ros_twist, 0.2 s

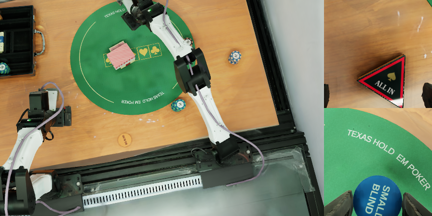R 583 -71 68, 46 32 -83, 57 -82 0, 46. L 263 261 46, 40 -8 -91, -20 -98 0, 89. Camera -138 -54 1417, 25 -5 -97, -18 -98 0

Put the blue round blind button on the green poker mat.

right_twist: {linear: {x: 0.019, y: -0.005, z: -0.133}, angular: {x: -0.01, y: 0.01, z: 0.00}}
right_gripper: {position: 0.034}
left_twist: {linear: {x: 0.000, y: 0.000, z: 0.000}, angular: {x: 0.00, y: 0.00, z: 0.00}}
left_gripper: {position: 0.089}
